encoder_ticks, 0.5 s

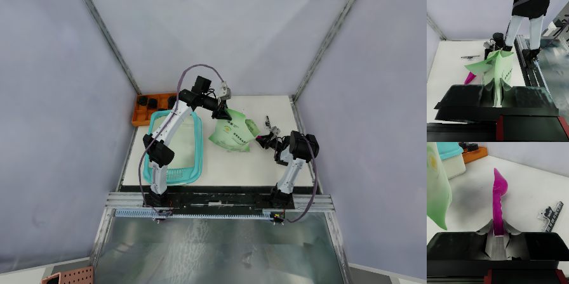R joints -16 122 31 78 -62 -10, 388 -264 34, 69 71 -10, 72 -70 -3, 20. L joints -31 119 130 -56 61 36, 341 -62 320, -15 -93 -34, -99 13 8, 11. Camera -162 -7 970, 49 3 -87, 2 -100 -3
1869,3434,2395,2938,1348,1937,20,1691,3400,3525,1414,2738,2455,11

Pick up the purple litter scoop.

1869,3311,2393,2824,1343,1936,0,1692,3392,3522,1415,2795,2460,0
